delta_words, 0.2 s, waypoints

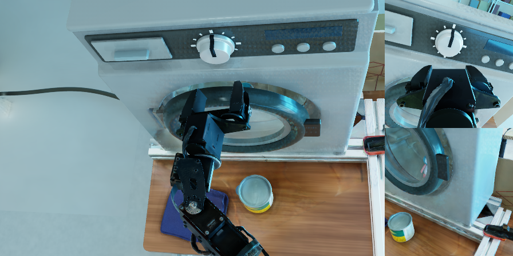R -93 528 267, 15 18 97, 96 -27 -10, 49. Camera 939, -22 90 38, 97 23 0

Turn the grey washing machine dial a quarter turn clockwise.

R left 2 up 20 away 18 tipaway 8 ccw 3 tipright 4 open 1
